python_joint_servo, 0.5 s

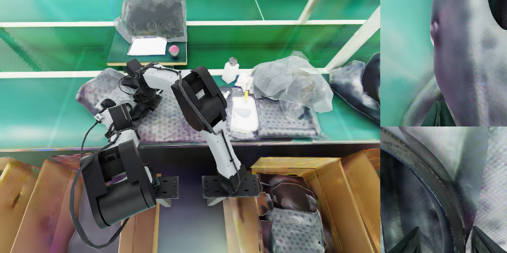R joints 42 125 97 -47 -5 69, 343 187 46, 14 25 -96, -42 -86 -28, 45. L joints 21 67 16 3 -22 -23, 230 310 43, 44 58 -69, 80 -60 0, 2. Camera -113 12 701, 47 -2 -88, -2 -100 1
right.servo_j([0.740, 2.182, 1.696, -0.813, -0.090, 1.211])
right.gripper.move(0.045)
left.servo_j([0.372, 1.172, 0.283, 0.052, -0.387, -0.398])
left.gripper.move(0.002)

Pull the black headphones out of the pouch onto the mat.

right.servo_j([0.728, 2.192, 1.663, -0.791, -0.112, 1.197])
left.servo_j([0.372, 1.172, 0.283, 0.052, -0.389, -0.397])
left.gripper.move(0.000)
